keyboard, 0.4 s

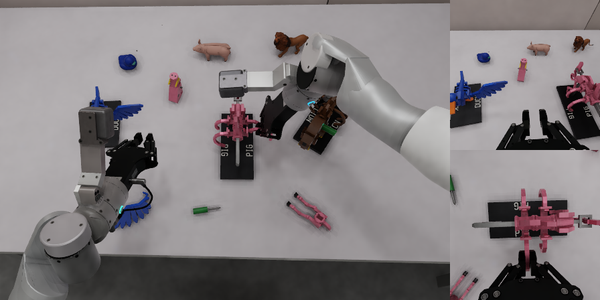R 66 744 378, -36 93 1, 1 -1 100, 6. L -155 672 323, 20 48 85, 98 -17 -13, 15. Camera 848, -1 91 41, 100 1 0

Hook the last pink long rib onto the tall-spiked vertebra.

R> a1 f7 j13 x6 L> x1
